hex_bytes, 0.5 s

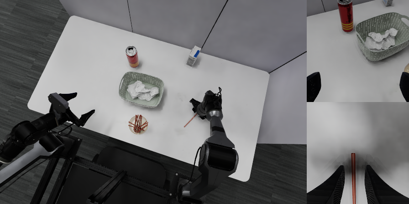R 229 928 146, -1 100 -4, 70 -2 -72, 24. L -289 718 152, 53 62 58, 75 -1 -67, 99. Camera 945, 0 98 22, 100 0 0

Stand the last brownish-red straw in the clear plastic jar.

7FA7FD82C8088107FEF1180080080080080080000A
